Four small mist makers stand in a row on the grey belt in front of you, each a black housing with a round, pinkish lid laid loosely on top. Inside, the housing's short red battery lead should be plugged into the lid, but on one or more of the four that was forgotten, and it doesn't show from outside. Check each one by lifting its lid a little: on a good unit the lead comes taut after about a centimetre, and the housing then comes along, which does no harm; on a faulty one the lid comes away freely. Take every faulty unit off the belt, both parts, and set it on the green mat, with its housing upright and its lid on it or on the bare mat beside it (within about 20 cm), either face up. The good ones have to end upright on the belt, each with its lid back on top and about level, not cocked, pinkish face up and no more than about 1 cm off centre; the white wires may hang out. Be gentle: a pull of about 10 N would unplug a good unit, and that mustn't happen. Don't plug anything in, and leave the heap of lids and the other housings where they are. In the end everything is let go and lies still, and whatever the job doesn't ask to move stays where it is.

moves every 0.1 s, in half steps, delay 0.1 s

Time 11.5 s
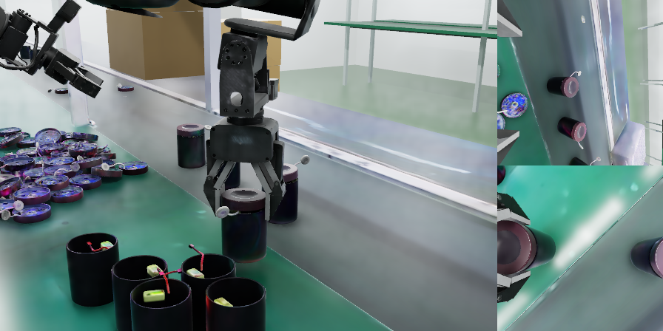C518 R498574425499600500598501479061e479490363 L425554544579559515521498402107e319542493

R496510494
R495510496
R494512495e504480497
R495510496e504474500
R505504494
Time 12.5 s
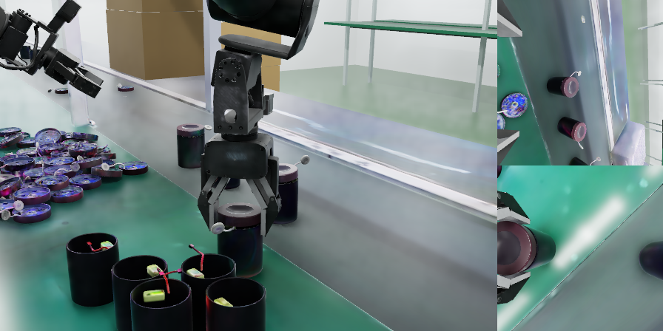C518 R496578424500600500598500479063e480486362 L425554544579559515521498402107e319542493

hold
hold
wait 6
R502462501
R502426501
R517418539502490496507
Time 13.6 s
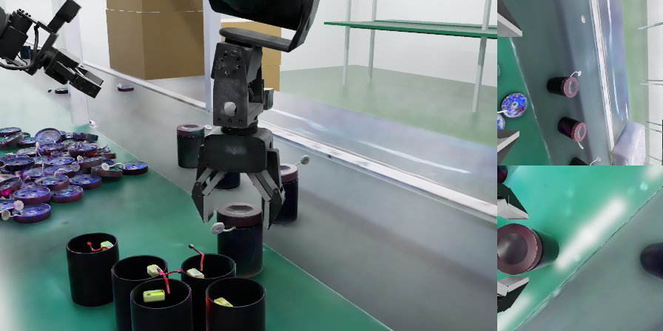C518 R496574423499600499598501479075e480483364 L425554544579559515521498402107e319542493

R526434572502482496507
R524464585501482498505e515454580
R524488576501486498500e510460578
R526500566499486497500
R515502543498492499500
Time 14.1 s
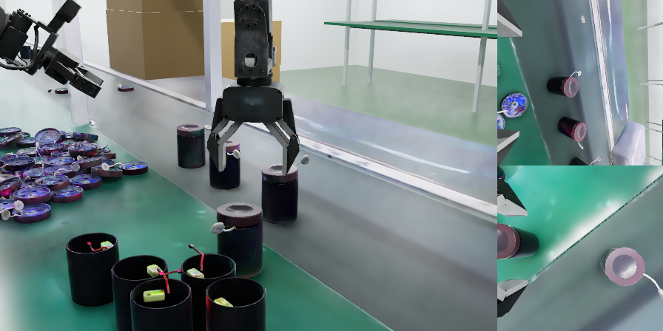C518 R501563440500600501600501491082e482474377 L425554544579559515521498402107e319542493

R512502544498492499500
R519504558500488500500e496480564
R519504571501486498500e492480576
R519500540497492496500
R513502542498492499500
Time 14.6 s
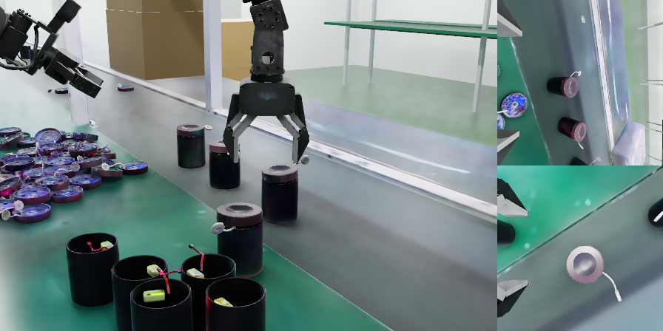C518 R505564454500600500600500500082e481471392 L425554544579559515521498402107e319542493

R520504556500490500500
R517504561501490498500
R514504544499492497500
R510504534498494499500
R506506529499494502500
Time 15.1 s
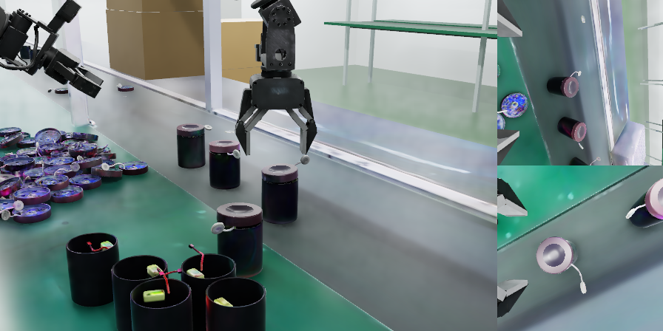C518 R510565466500600500600500508082e478471405 L425554544579559515521498402107e319542493

R506504525
R506506520500496500500
R503504517
R500504513498496499500e496518509
R501504512e497518507
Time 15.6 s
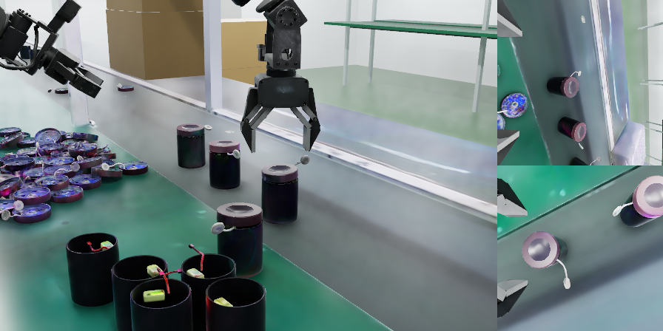C518 R512565471501600500599499512082e476472411 L425554544579559515521498402107e319542493

R493506514
R498502513
R500502513502498501500
R500504509
R498504504
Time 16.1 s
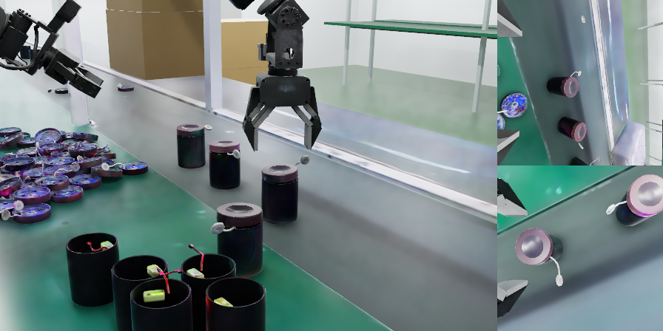C518 R512565474500600500599500513082e475475413 L425554544579559515521498402107e319542493

R497502501
R497502501
R497502501
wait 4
R498522499
R498538499
R495540497
R498522499
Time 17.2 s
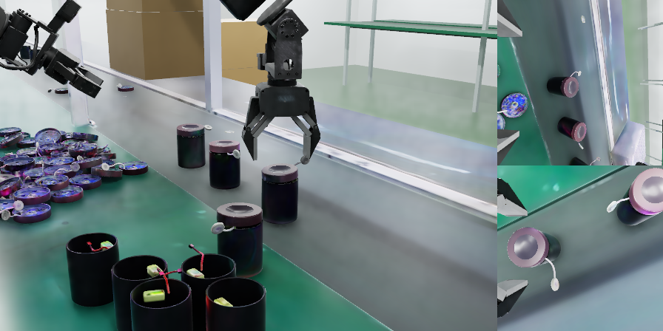C518 R512569475500600500599500514082e475477414 L425554544579559515521498402107e319542493

R500518500500500500494
R502518501500500500494
R501520498e498526499
R500510500498500499474e500520496
R494506499501502503475
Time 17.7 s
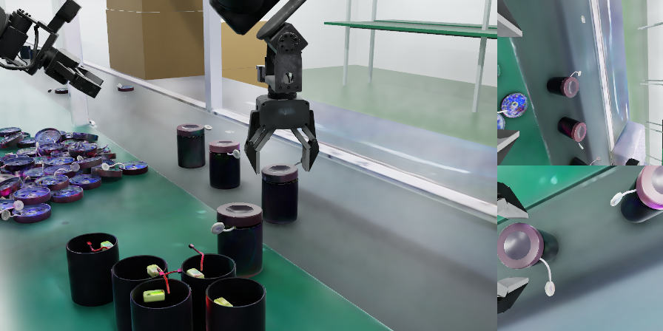C518 R512575474501600500599499514073e474482415 L425554544579559515521498402107e319542493

R497500501502500501483
R501498498500500500491
R500498500500500500491
R500498500500500500491
R500492500
R500486500
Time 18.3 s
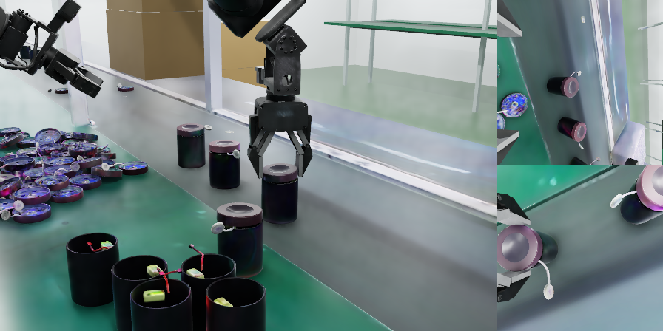C518 R511575474500600500599500514061e474483414 L425554544579559515521498402107e319542493

R503482499
R503480499
R502486501
R502494501
hold
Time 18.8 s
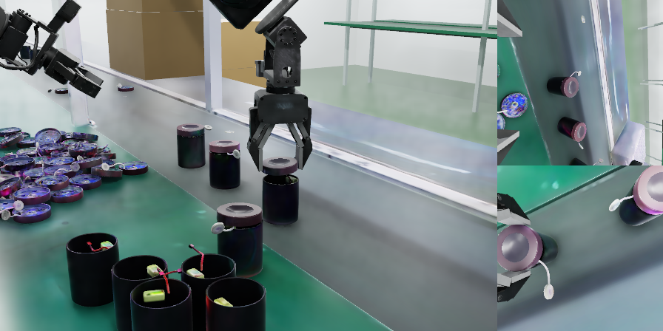C518 R512572474500600500599500514061e475481414 L425554544579559515521498402107e319542493

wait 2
R503504499500508500490
R504508497500512500490
R501512498500510500490
R498512499500510500490
R498512499500514500490
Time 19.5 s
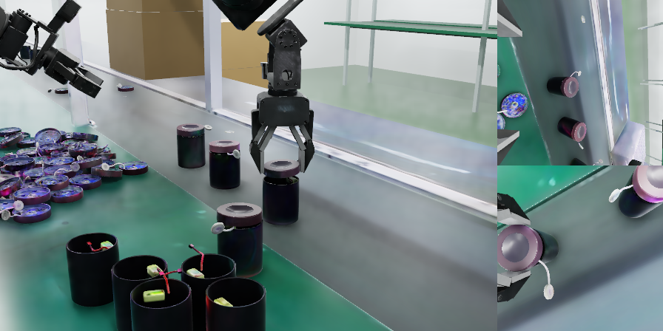C518 R512573474501600500600499507061e474482414 L425554544579559515521498402107e319542493

R499508502500510500490
R499508502501502503508
R497508501
R501508498500500500514
R501504498498500499512e499512497
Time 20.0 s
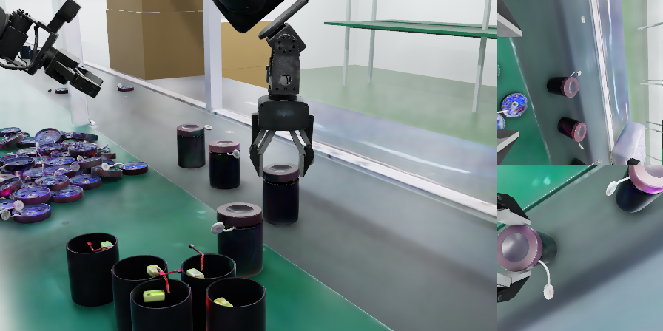C518 R512575474500600500600500502062e474484415 L425554544579559515521498402107e319542493

R500502500500500500508
R495504502
hold
hold
hold
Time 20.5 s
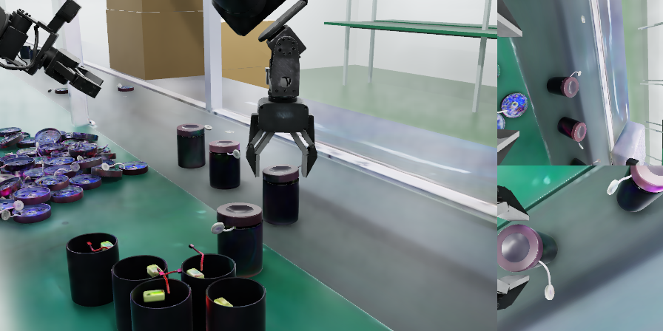C518 R512576474499600500600501502072e474485415 L425554544579559515521498402107e319542493

hold
hold
hold
hold
R498470499498500499505 L509502500500510504487
R498440499498500499505 L517502501498518508487
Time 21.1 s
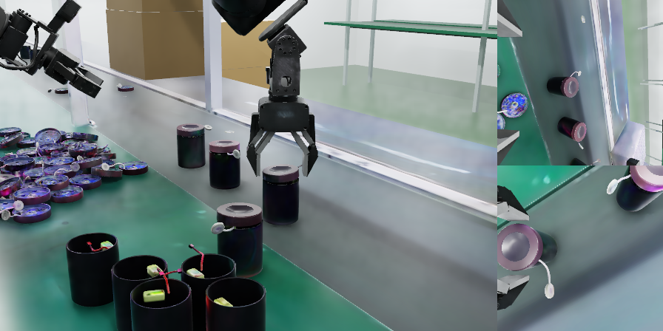C518 R512575473499600500600501502073e474485414 L425554544579559514519498402106e319542494

R505436504 L518500504498516508490
R507446481503500499507 L521500503500518509485
R507452457503500499506 L523502502499522511487
R512446448 L524502505499522511490
R509458444 L522502504501522512500
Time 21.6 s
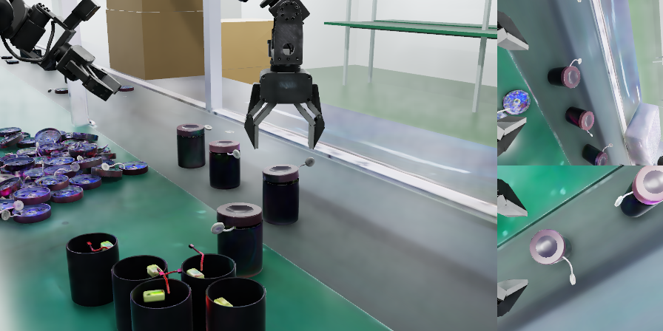C518 R513562467500600500600500501081e478477406 L430554544575566500502498400083e322537510

R510470438 L523504502501522512500
R511478430 L523504502501522512500
R507486457 L517500501501514507500
R505486456 L516500503503512508500
R505484443 L520502501502518510500
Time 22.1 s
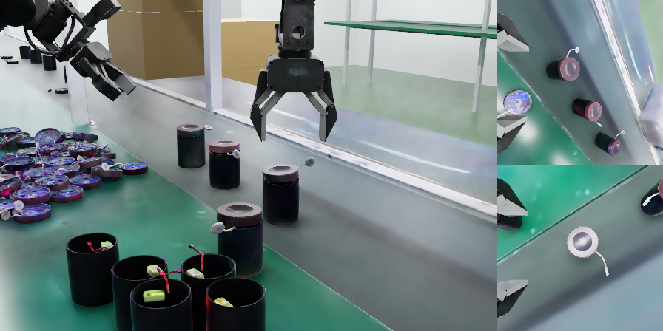C518 R515556453500600500600500502082e482472390 L435555545568572489485498401082e326530525

R515480427 L522502504503522512500e522452561
R507486457 L516502503501514507500e513464542
R506486459 L517502506503516508500
R507484444e495474449 L523504502505522513500
R511484443e494474453 L524500505506520512500
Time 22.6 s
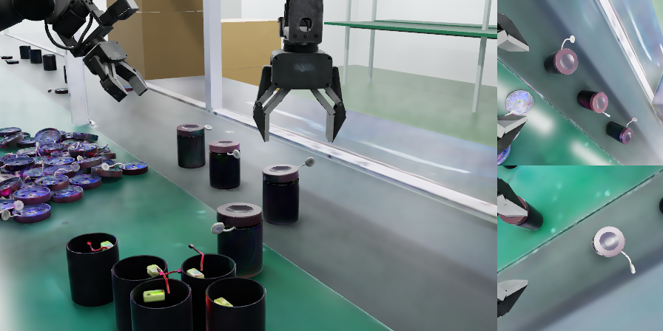C518 R516552439499600500600501502082e482468378 L439556545558579479469497405082e332521536

R506490474 L529500505507524512500
R500496496 L532504507508530515500
L538502509512532517500
L538502509512532517500
L539500507513532515500
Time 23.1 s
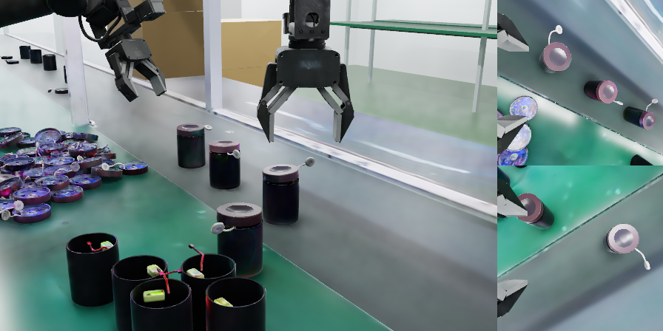C518 R518551434500600500600500502082e482465372 L447557546541587472447498415082e345510546

L539502507515530516500
Re499486506 L539502506515530516500
Re499486506 L541502506515532514500
R504496500 L541504506518530513500
L539504506518530513500
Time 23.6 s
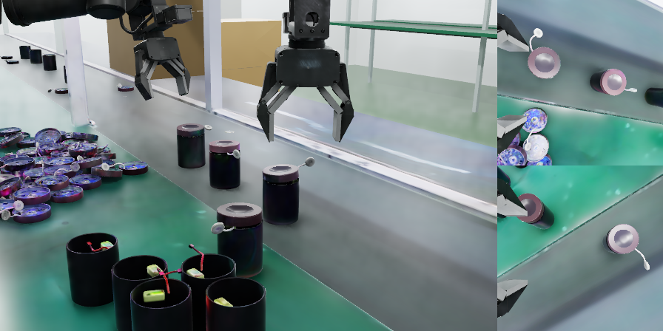C518 R518551434500600500600500502082e481464373 L456558548520595476425499434082e363506549

L538506505518530513500
L536510508519528511500
L522508504513518506500
L513512504511514505500
L511516505513516506500
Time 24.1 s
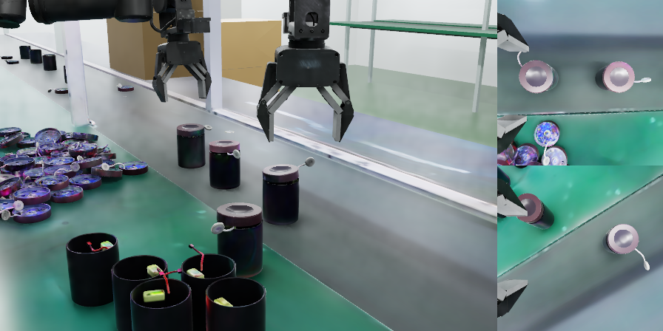C518 R517551434500600500600500502082e481464373 L464560549507599487412500452082e376504547

L512516499513516506500e523486498
Re499488506 L508510502507512503500e515484501
Re499488506 L503508504507510503500
R504498497 L501510503507508503500
L501512498505508503500
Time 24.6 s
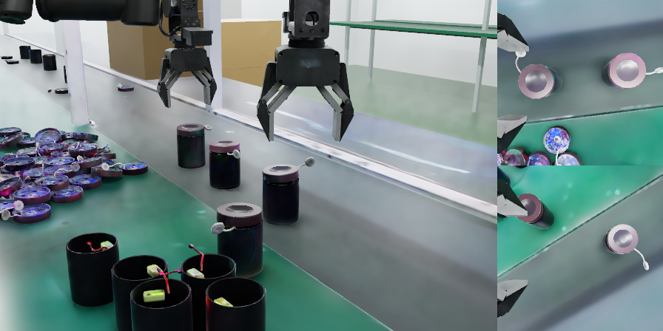C518 R518551434500600500600500502082e481462373 L465563550502600495407500463082e380502546

L500510500505508503500
L499510502507508503500
L500510500506508501500
L500506500
Le503490504
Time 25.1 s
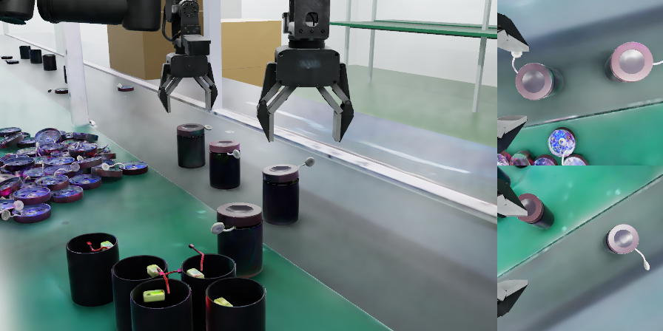C518 R517551434500600500600500502082e481462373 L466565550500600500405500469082e381502546

Le503490504
hold
hold
hold
L502520501
L506538501
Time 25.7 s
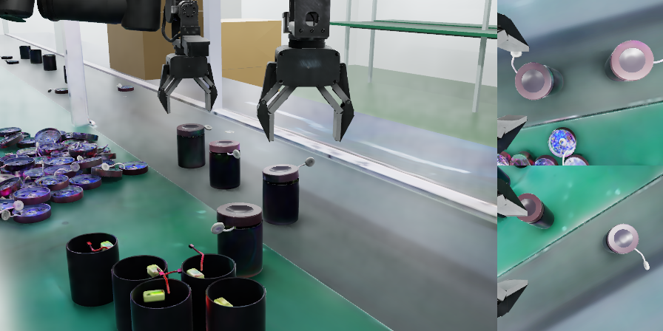C518 R517551434500600500600500502082e481462373 L465566550500600500405500469082e381501546

L503544499
L501528498
L498522499499500502494
L500522500499500502494
L498522499499500502495
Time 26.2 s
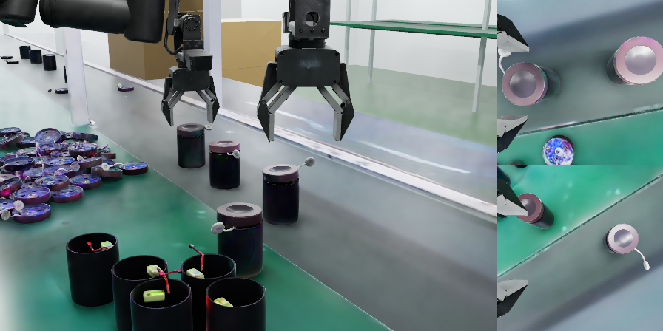C518 R518551434500600500600500502082e481462373 L467573550501600500405500469079e382504544

L499514497500500500473
L499508497500500500474
L499504497500500500482
L499502497500500500491
L499502497500502500491
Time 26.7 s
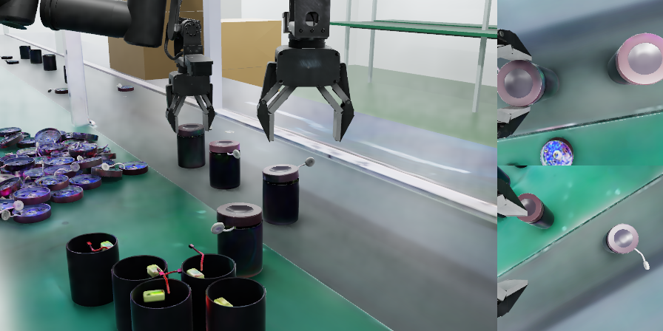C518 R517551434500600500600500502082e481462373 L467575550501600500405500469060e383504544

L498502499500500500491
L498496499
L498490499
L500484500
L502480501
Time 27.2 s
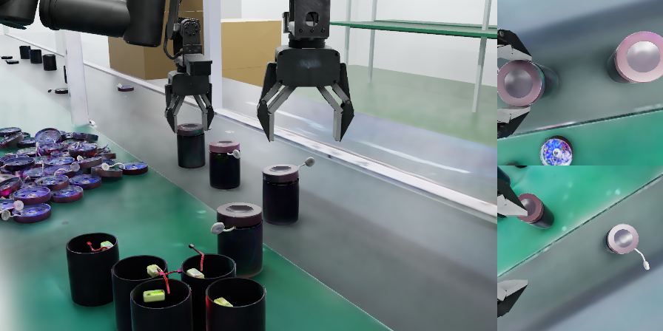C518 R517551434500600500600500502082e481462373 L466575550500600500405500469060e382504544

L504484502
L504490502
L502494501
L502496501
L502496501
L502496501
L502496501
hold
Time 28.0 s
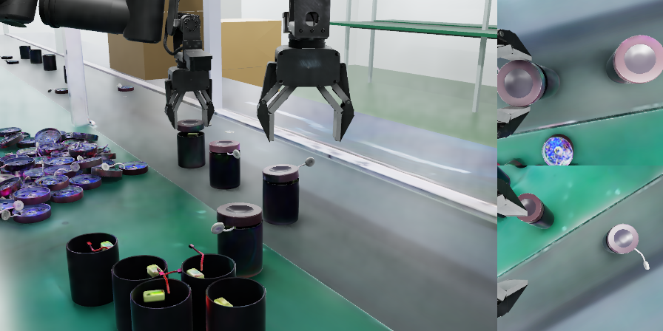C518 R518551434500600500600500502082e481462373 L466573550500600500405500469060e382503545

hold
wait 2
L500492500
L500484500
L502488501
L502496501
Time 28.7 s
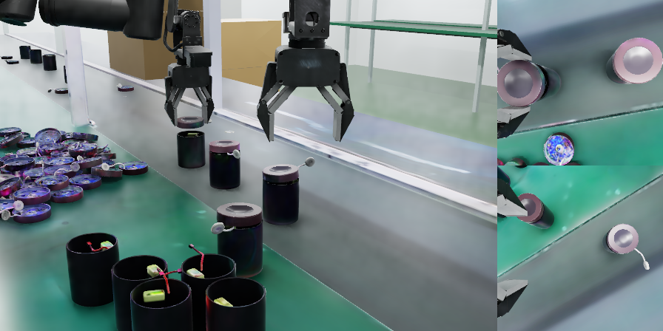C518 R518551434500600500600500502082e481462373 L466571550500600500405500469060e382503545

hold
hold
L500514500
L500528500
L497530496
L497526496
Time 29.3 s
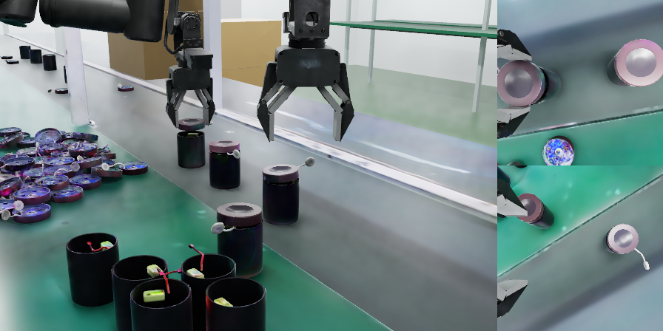C518 R518551434500600500600500502082e481462373 L467573551501600500405501468060e382503545

L499514497501502503514
L497508496501502503512
L499504497500502500509
hold
hold
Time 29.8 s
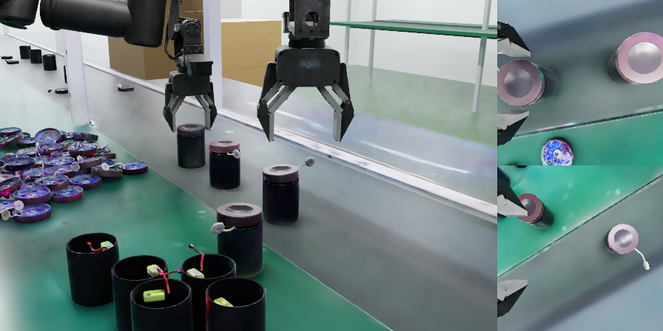C518 R518551434500600500600500502082e481462373 L466575550500600500405500469071e383504544

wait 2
L500518500
L500532500
L498530499
L498520499
L500508500500500500480
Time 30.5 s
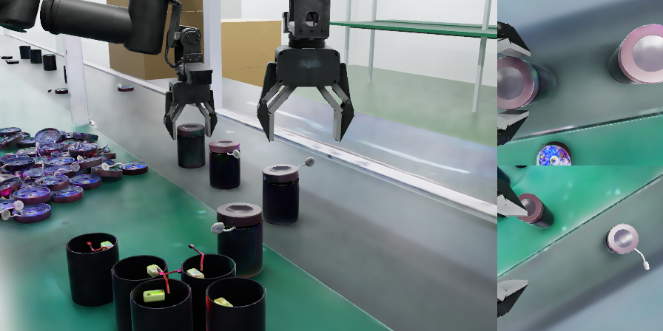C518 R518551434500600500600500502082e481462373 L466579550501600500405500469071e383506543

L498504499499500502480
L498502499499500502485
L498502499502500501491
L498502499502500501490
L498502499500500500490
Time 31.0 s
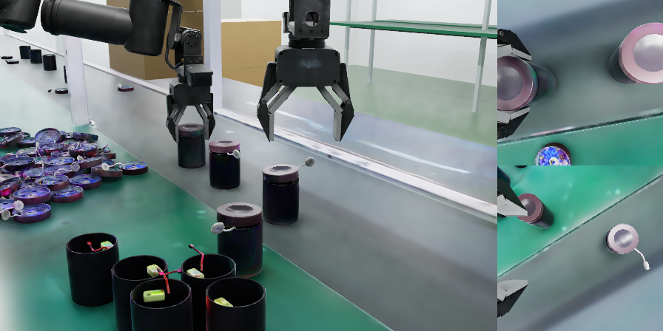C518 R518551434500600500600500502082e481462373 L467580550500600500405500469061e383506543

L499492502
L499482502
L502462501
L504446502
L505460503
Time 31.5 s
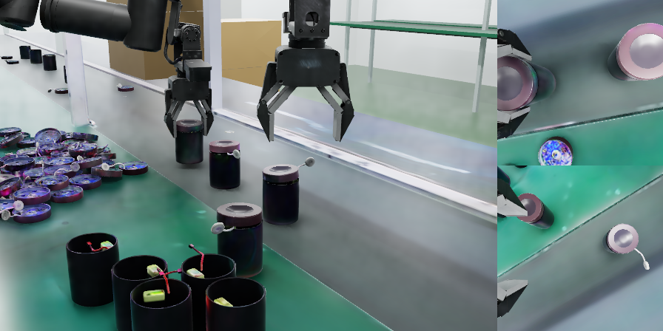C518 R518551434500600500600500502082e481462373 L466576550499600500405499470061e383505544

L505482503
L504494502
L503496504
L503496504
L502496501
L502496501
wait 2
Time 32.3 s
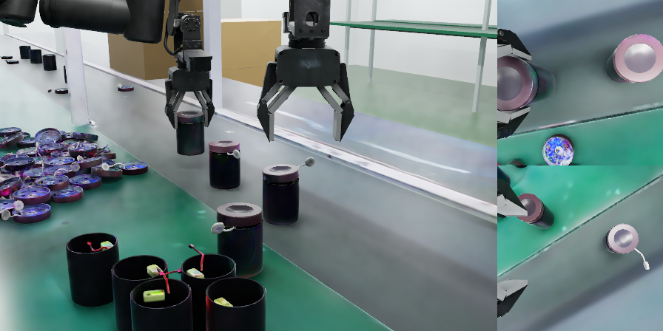C518 R518551434500600500600500502082e481462373 L466573550500600500405500469061e382503545

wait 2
L489498472
L477498445
L481502451
L480504453
L474502443
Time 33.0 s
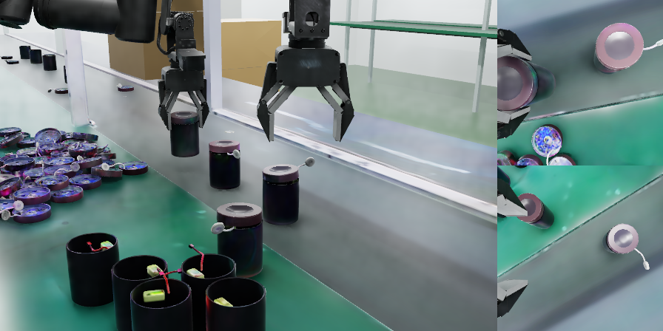C518 R518551434500600500600500502082e481462373 L464572543501600500405501469061e380504545

L472504433
L472504433
L470504433
L471504435
L471504435
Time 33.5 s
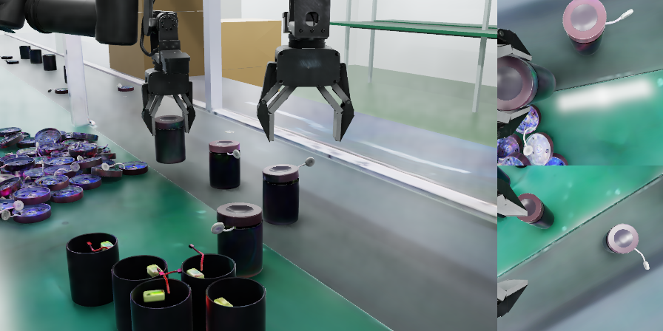C518 R518551434500600500600500502082e481462373 L457571527501600500405501469061e377506545

L471502431
L471504431
L472506433
L473506436e518498495
L477506442e520494496
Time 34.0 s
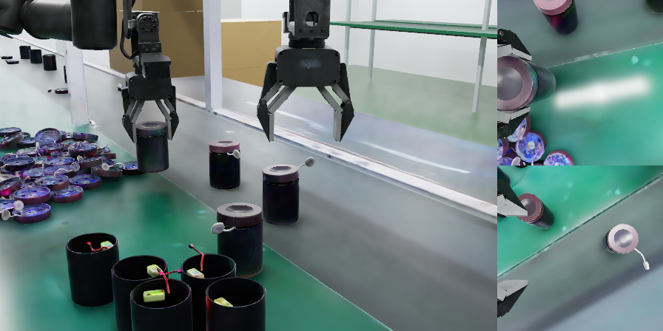C518 R518551434500600500600500502082e481462373 L451571511501600500405501468061e378509544

L483502461
L489512472
L492522480
L493524483
L493520486
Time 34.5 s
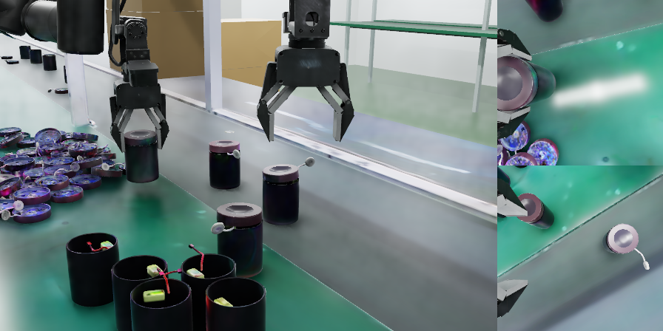C518 R518551434500600500600500502082e481462373 L448573503501600500405501469061e380509543

L494518490
L493516492
L495516491
L497512492
L497512496
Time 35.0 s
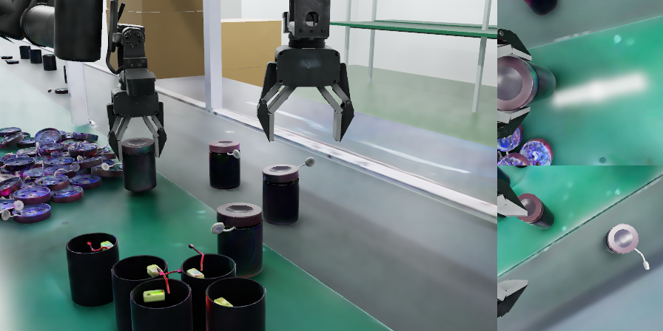C518 R518551434500600500600500502082e481462373 L447576501501600500405501469061e381511541

L496514498
L496512498
L497508496499500502515
L499504497499500502515
L499504497499500502512
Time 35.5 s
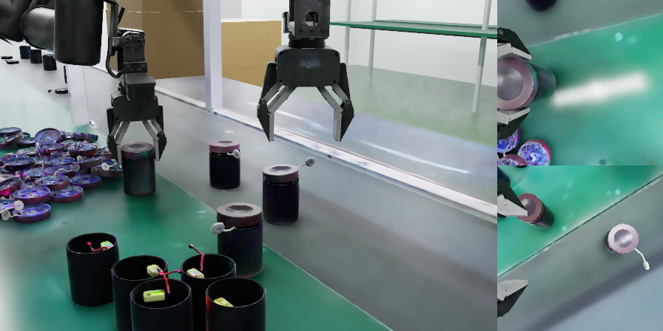C518 R518551434500600500600500502082e481462373 L447578501500600500405500469067e381512541

L499504497
L497502496
L496502498
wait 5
L500464500
L500426500
L543420516502484496507
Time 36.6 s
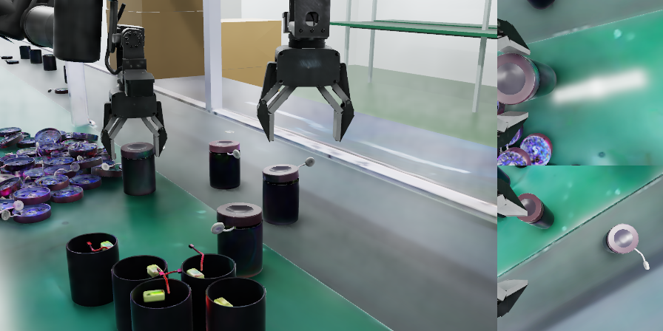C518 R518551434500600500600500502082e481462373 L445574500498600499405498469074e382511541

L575434529502468496507
L583464531502468496505
L578488531502472496500
L570502529501474498500e547486476
L548500521501484498500e533484487
